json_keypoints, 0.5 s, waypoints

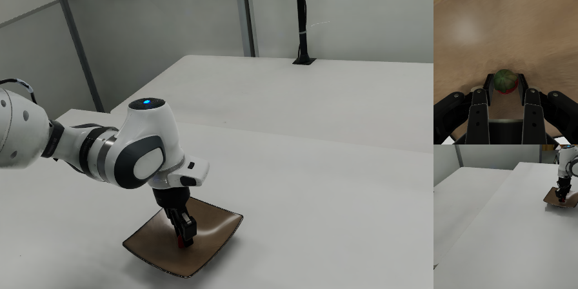R 526 -17 45, -1 0 -100, -40 -92 0, 36. Camera 47 -607 739, 63 57 -53, 58 -80 -17
{"arm": {"points": [526.6, -17.3, 164.6, 537.1, 8.8, 44.6, 514.4, -42.8, 44.6]}}

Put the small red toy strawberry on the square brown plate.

{"arm": {"points": [525.2, -17.1, 194.0, 547.0, 32.3, 73.7, 502.8, -67.9, 74.4]}}
